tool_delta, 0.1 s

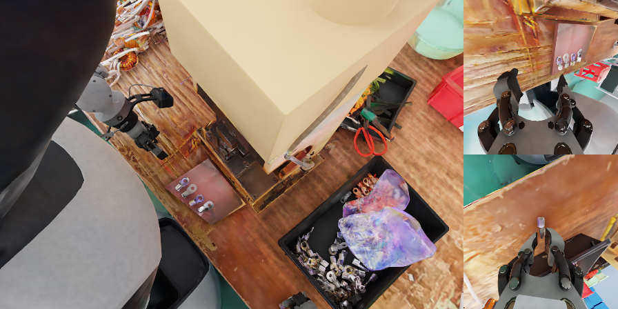R 151 935 -61, -20 94 28, -34 -33 88, 14. L -195 877 320, 44 87 -23, 54 -47 -70, 70. Camera 954, 0 95 32, 100 0 0

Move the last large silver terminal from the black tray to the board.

R500502500500500500486 L500500500500500500501
